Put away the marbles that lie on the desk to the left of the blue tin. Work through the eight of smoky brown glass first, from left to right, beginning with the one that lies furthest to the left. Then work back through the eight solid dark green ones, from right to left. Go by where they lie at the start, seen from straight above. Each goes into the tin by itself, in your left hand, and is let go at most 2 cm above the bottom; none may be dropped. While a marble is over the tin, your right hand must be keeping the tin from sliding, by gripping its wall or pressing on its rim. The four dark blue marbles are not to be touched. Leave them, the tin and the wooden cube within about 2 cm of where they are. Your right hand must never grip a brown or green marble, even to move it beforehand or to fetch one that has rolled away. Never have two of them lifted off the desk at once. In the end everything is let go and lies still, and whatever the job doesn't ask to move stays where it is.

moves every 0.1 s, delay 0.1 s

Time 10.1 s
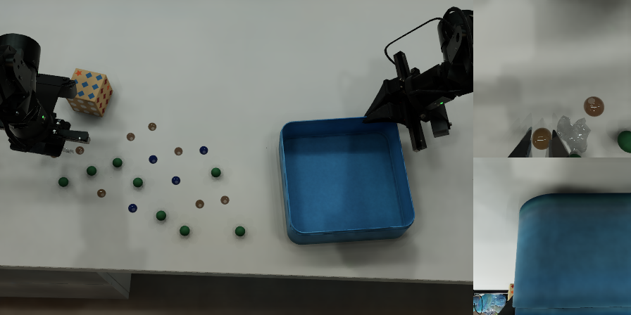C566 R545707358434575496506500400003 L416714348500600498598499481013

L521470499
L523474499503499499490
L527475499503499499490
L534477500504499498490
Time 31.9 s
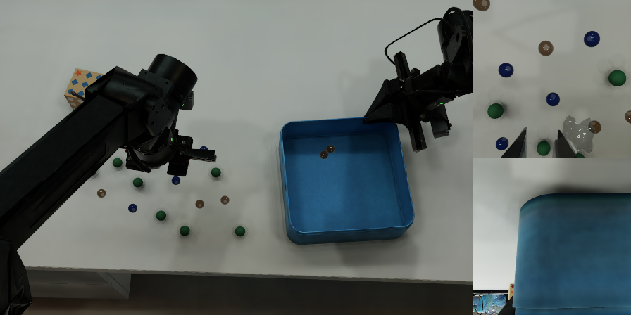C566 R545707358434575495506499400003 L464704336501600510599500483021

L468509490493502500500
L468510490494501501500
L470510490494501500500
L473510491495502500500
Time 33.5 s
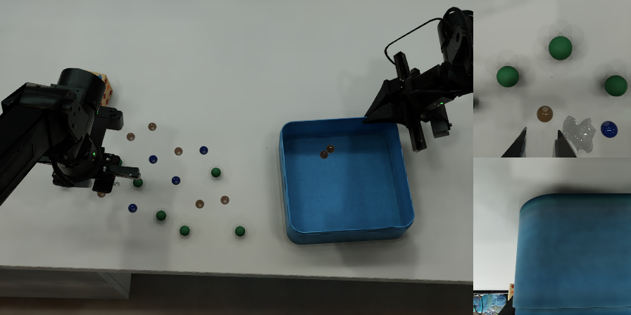C566 R545707358434575495506499400003 L436711331499600500598501482021

L502503497
L502503497
L502503497
L502503497
L501502498
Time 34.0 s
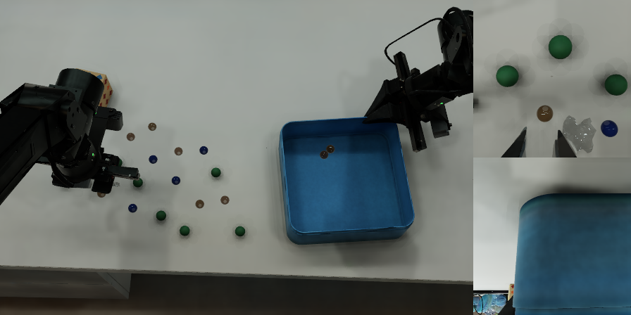C566 R545707358434575495506499400003 L436711331500600500598500482021

L500502498
L500502499
hold
hold
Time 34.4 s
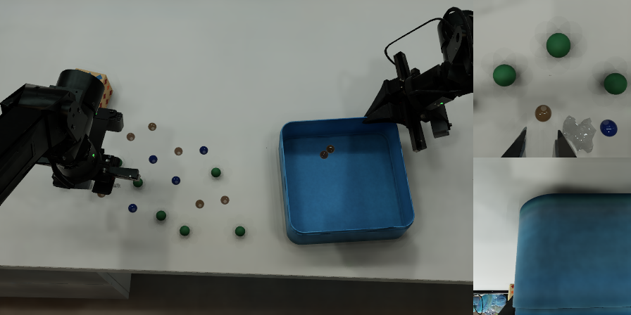C566 R545707358434575495506499400003 L436712330500600499598500482021

hold
hold
L500505500500500500512
L500509500500500500512
L500511501500500500507
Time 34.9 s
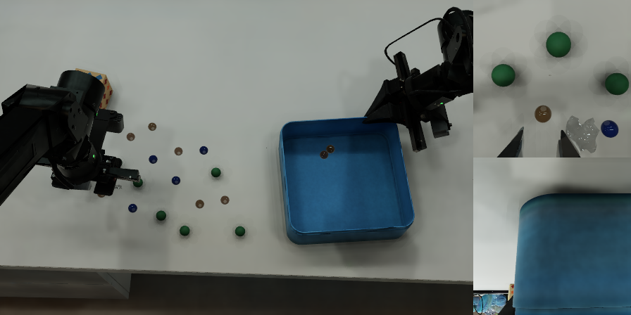C566 R545707358434575495506499400003 L436713330500600498598500482028

L500510502
L500509502
L500508502
L500508501
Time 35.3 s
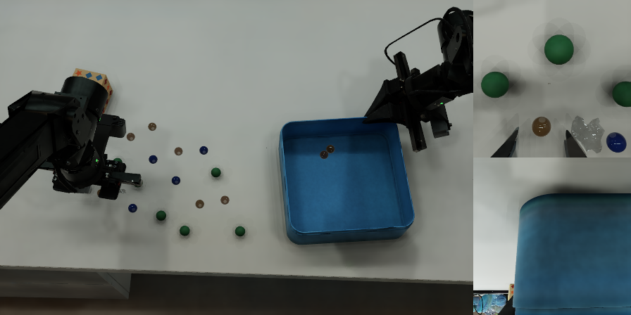C566 R545707358434575495506499400003 L436716330500600498598500482032

L500507501
L500504501
L500502502
hold
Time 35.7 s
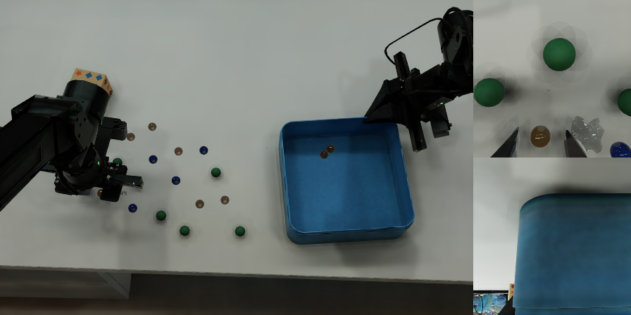C566 R545707358434575495506499400003 L436718330500600498598500481032

hold
hold
hold
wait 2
L500500500500500500468
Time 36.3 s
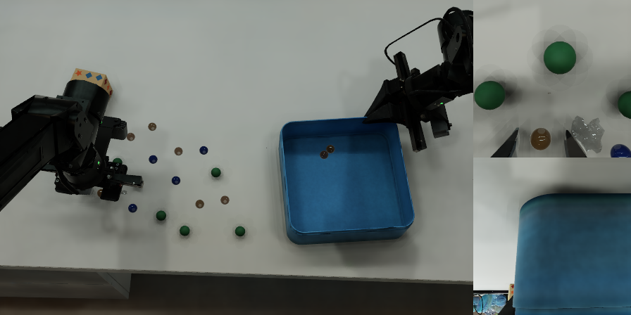C566 R545707358434575495506499400003 L436719330500600498598500481032

L500500500500500500468
L500500500500500500482
L500500500500500500488
L500500500500500500488
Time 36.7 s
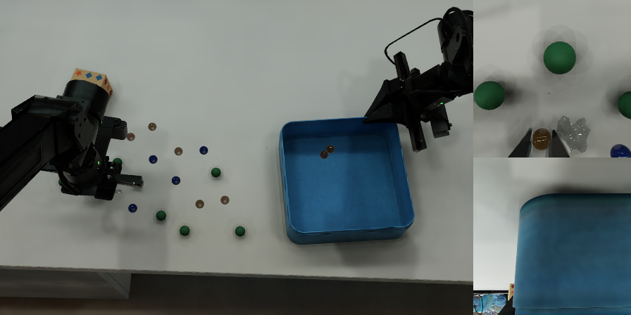C566 R545707358434575495506499400003 L437719330500600498598500481013

L500500500500500500488
L504487500
L507474501
L517462502501499499490
L525458501503499498490
L530464500503499498490
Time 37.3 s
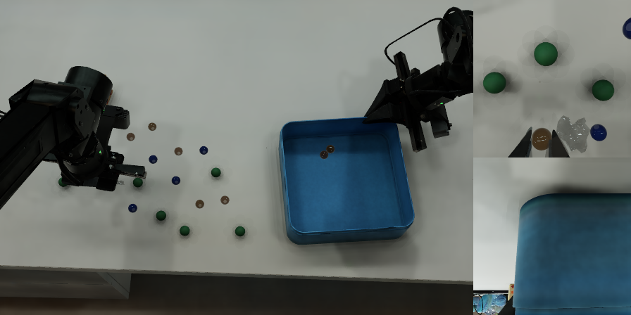C566 R545707358434575495506499400003 L440710332500600500598500481013

L530470501503499498490
L532478502503499498490
L533483502503499497490
L535491502503498497490
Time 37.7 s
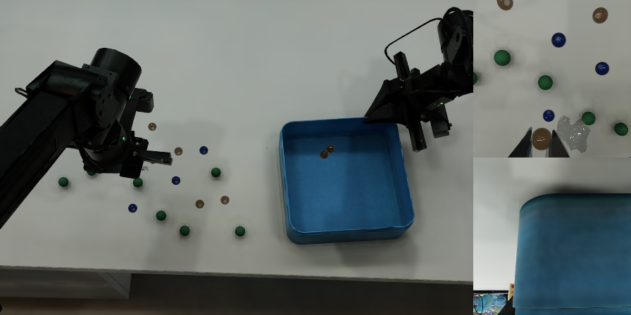C566 R545707358434575495506499400003 L452699333503600505598498480013

L536495503503498497490
L537497505504498497490
L537497506505498497490
L537497507505498497490
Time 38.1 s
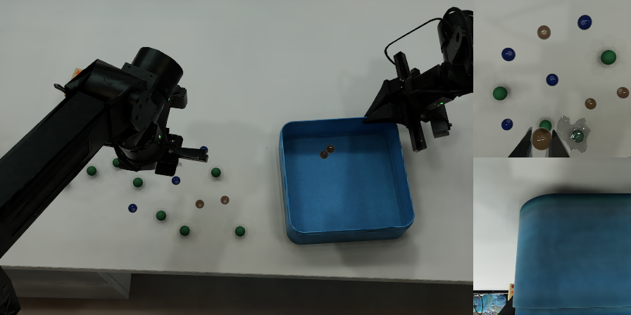C566 R545707358434575495506499400003 L466698334507599508598495480013

L537497507505499497490
L537498507506499497490
L536498507506498497490
L537497508506498497490
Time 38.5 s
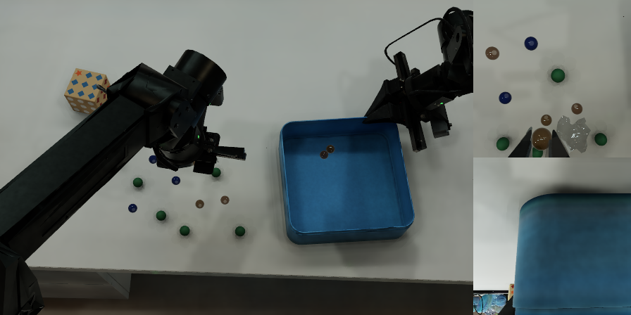C566 R545707358434575495506499400003 L480698335511599513598492480013

L536496508506498497490
L536496507506498497490
L537496507506498497490
L537496508506498497490
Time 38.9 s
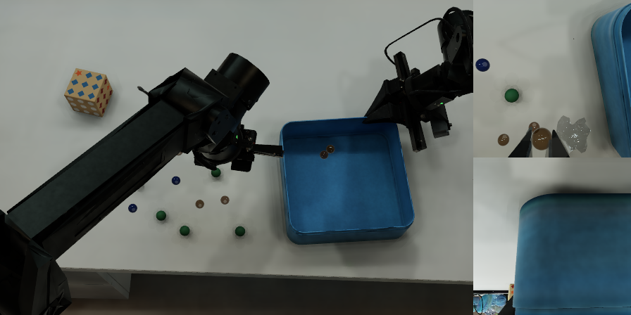C566 R545707358434575495506499400003 L493698337514597519597490480013

L537496508506499497490
L536497507505499498490
L536498507505498498490
L535503505505498498490
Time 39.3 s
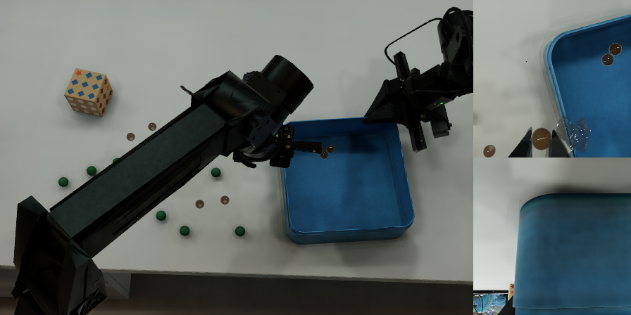C566 R545707358434575495506499400003 L508698340518595524597487479013

L534506505504498498490
L532511506504499498490
L530515506504499498490
L527518506504498498490
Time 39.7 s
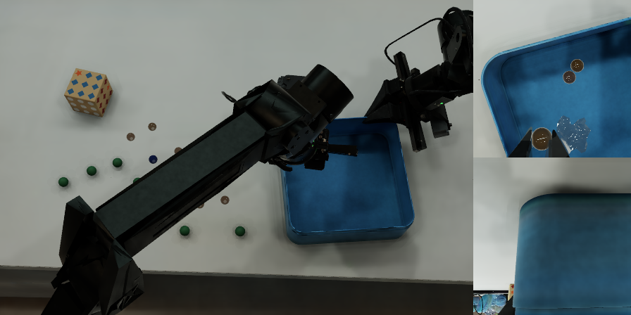C566 R545707358434575495506499400003 L520703341520594527597486478013

L524517506504498498490
L518511505503498499490
L514507505503499499490
L512506504
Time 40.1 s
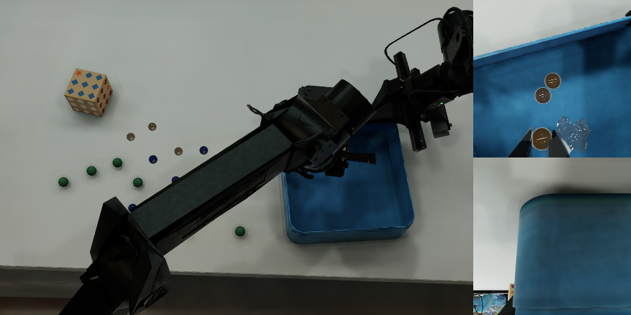C566 R545707358434575495506499400003 L528710342520594529597485479013

L511506503
L510505502
L507503502
L506502502
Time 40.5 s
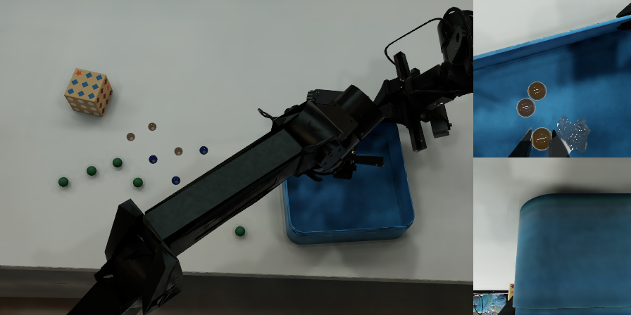C566 R545707358434575495506499400003 L531714342521593529596485478013

L506502502
L506502502
L506502502
L504499501
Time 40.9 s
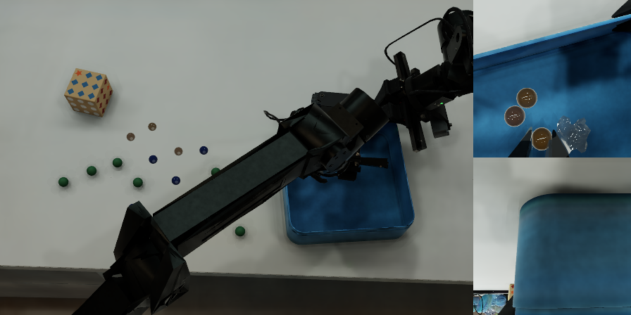C566 R545707358434575495506499400003 L533716343521593530596485478013

L501497501
L501496501
L501496502
L501496501
L501496501
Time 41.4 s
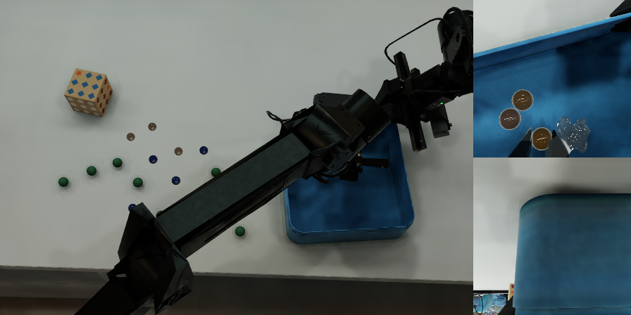C566 R545707358434575495506499400003 L534717343521593530597485478013

L501496501
L501497501
L500498501
hold
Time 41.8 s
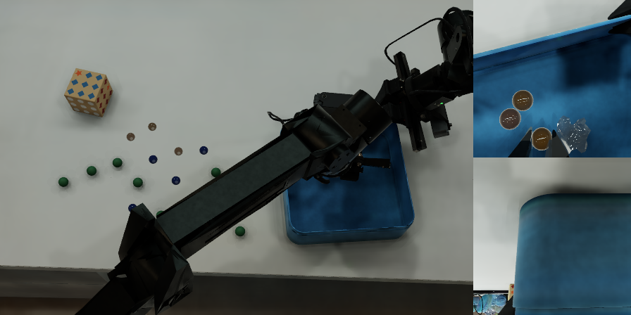C566 R545707358434575495506499400003 L534716343520593530597486479013

hold
L500499500500500500514
L500499500500500500508
L500499500500500500505
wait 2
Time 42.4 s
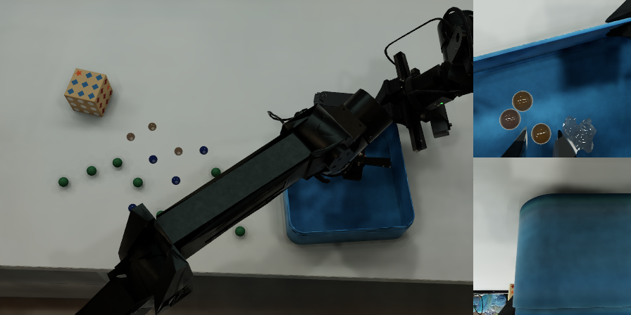C566 R545707358434575495506499400003 L534716343521593531597486479021

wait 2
L495489501
L490477502
L479467504
L472462506499500500500
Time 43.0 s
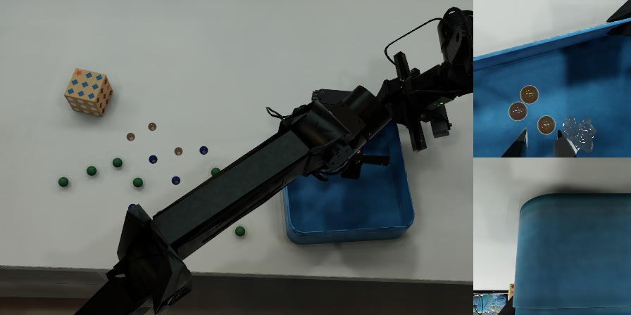C566 R545707358434575495506499400003 L532712343520593530597486479021

L469468507497500501500
L468479504496501502500
L467489502495501503500
L468491503495502502500
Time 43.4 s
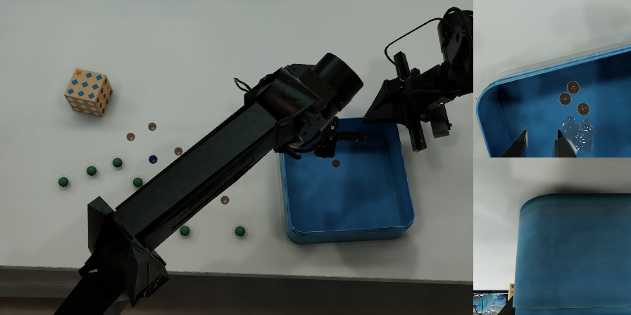C566 R545707358434575495506499400003 L520701346517594529597488481021

L467497504495502502500
L465502504495502502500
L466504505495501502500
L467504506495501502500
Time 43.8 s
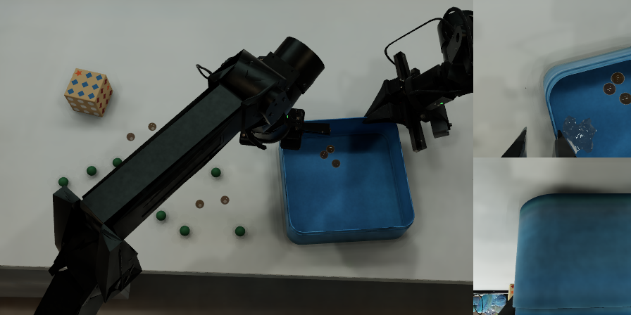C566 R545707358434575495506499400003 L507700348514596522598490482021

L468505504495502502500
L467506503495502502500
L467506504495502502500
L467505505495502502500
